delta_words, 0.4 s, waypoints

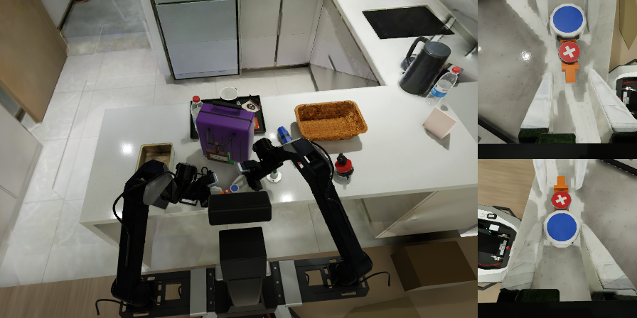R -31 976 505, -77 58 -25, -31 0 95, 35. L -100 978 482, 74 64 22, 30 -2 -95, 34. Camera 1018, -2 83 55, 100 2 0

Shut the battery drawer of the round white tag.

R tipaway 0 close 35 L right 2 up 1 away 1 tipaway 0 close 34
